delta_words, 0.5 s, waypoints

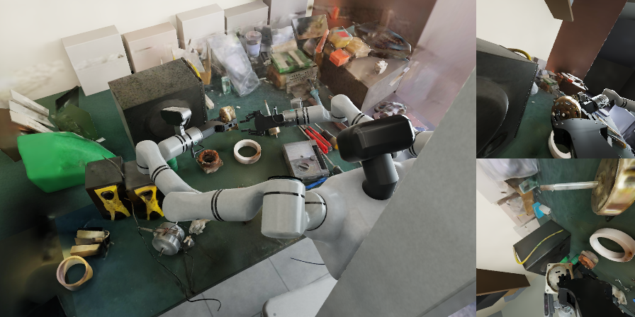R 26 876 844, -97 24 1, 18 75 -63, 26. L -39 832 824, 65 26 72, 75 -39 -53, 60. Camera 1015, 0 78 62, 100 0 0

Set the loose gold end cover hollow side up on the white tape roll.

R left 44 up 3 near 24 tipnear 2 open 1 L right 0 close 40
